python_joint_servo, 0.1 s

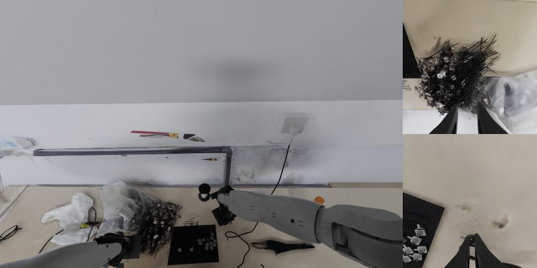R joints -54 -20 96 61 -104 -51 -32, 570 -31 43, 3 1 -100, 45 -89 0, 6. L joints 33 69 -78 -111 -75 -17 46, 424 319 152, 35 3 -94, -6 100 1, 20. Torso joints -140. Base. Camera 157 61 926, 75 1 -66, 1 -100 -1
right.servo_j([-0.941, -0.346, 1.676, 1.071, -1.814, -0.882, -0.565])
right.gripper.move(0.006)
left.servo_j([0.578, 1.212, -1.370, -1.932, -1.314, -0.302, 0.810])
left.gripper.move(0.020)
torso.move(-0.140)
base.move(0.000, 0.000, 0.000)

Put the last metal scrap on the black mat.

right.servo_j([-0.947, -0.358, 1.667, 1.093, -1.830, -0.887, -0.591])
right.gripper.move(0.002)
